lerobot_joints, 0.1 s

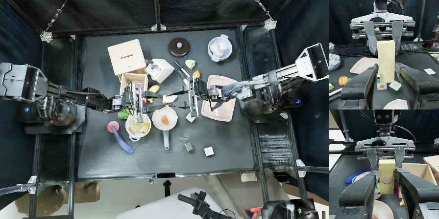R joints 3 -9 53 5 -41 -4, -20 -24 227, -2 100 -9, 100 2 1, 23. L joints -5 6 51 -7 -59 5, -19 -3 201, 1 -100 3, -100 -1 -1, 25. Camera -235 -3 981, 23 -1 -97, -6 -100 -1
{"right_j1.pos": 2.7, "right_j2.pos": -8.9, "right_j3.pos": 53.2, "right_j4.pos": 4.6, "right_j5.pos": -40.7, "right_j6.pos": -3.8, "right_grip.pos": 38, "left_j1.pos": -5.4, "left_j2.pos": 6.1, "left_j3.pos": 50.9, "left_j4.pos": -7.0, "left_j5.pos": -58.8, "left_j6.pos": 4.5, "left_grip.pos": 42}

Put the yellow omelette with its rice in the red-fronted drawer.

{"right_j1.pos": 2.7, "right_j2.pos": -8.9, "right_j3.pos": 53.2, "right_j4.pos": 4.6, "right_j5.pos": -40.6, "right_j6.pos": -3.8, "right_grip.pos": 0, "left_j1.pos": -5.4, "left_j2.pos": 6.1, "left_j3.pos": 50.9, "left_j4.pos": -7.0, "left_j5.pos": -58.8, "left_j6.pos": 4.5, "left_grip.pos": 0}
